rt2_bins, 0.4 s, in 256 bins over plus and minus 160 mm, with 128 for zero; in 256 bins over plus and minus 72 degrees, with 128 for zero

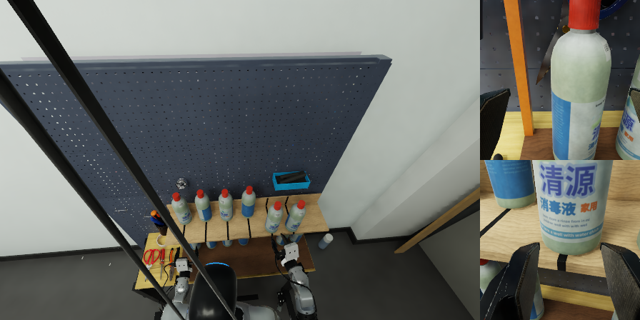R 277 -216 355, 93 35 -8, 34 -94 -3, 41. L 285 207 152, 99 11 1, 11 -99 1, 81. Camera -41 -61 1145, 70 2 -72, 4 -100 1

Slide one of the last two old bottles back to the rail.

0 128 128 128 128 128 128 131 130 127 125 128 129 128 0
